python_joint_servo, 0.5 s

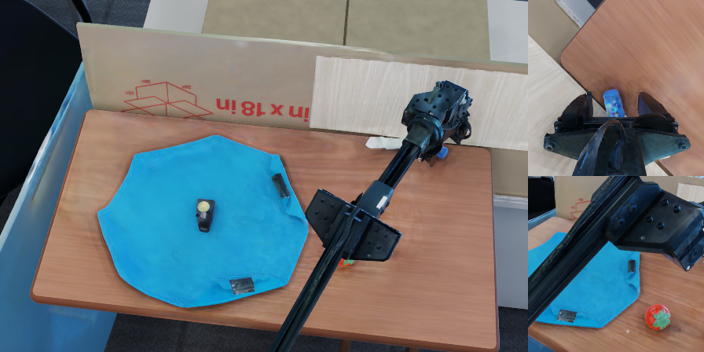R joints -27 55 -50 -2 74 -73, 453 -241 33, 14 -11 -98, -70 69 -18, 49. Camera -196 -40 965, 52 6 -85, 12 -99 0
arm.servo_j([-0.474, 0.958, -0.870, -0.026, 1.297, -1.271])
arm.gripper.move(0.049)

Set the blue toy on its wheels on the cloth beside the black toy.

arm.servo_j([-0.476, 0.978, -0.850, -0.033, 1.265, -1.266])
arm.gripper.move(0.050)
